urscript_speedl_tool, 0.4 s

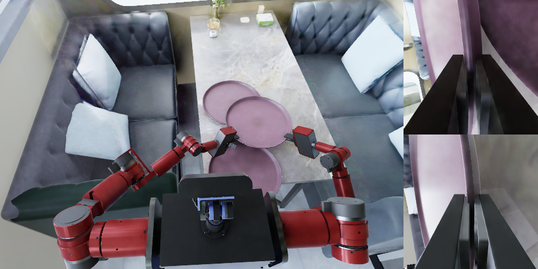R 420 1005 660, -52 54 66, 41 84 -35, 2. L 153 1006 659, 69 48 54, -38 88 -30, 4. Camera 1366, -1 83 56, 100 2 0

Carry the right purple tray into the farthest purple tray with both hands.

speedl(in_tool([0.014, -0.025, 0.046, 0.00, -0.04, -0.02]), a=5) # right
rq_move(255) # right
speedl(in_tool([-0.044, 0.000, 0.005, 0.00, -0.05, -0.02]), a=5) # left
rq_move(255) # left
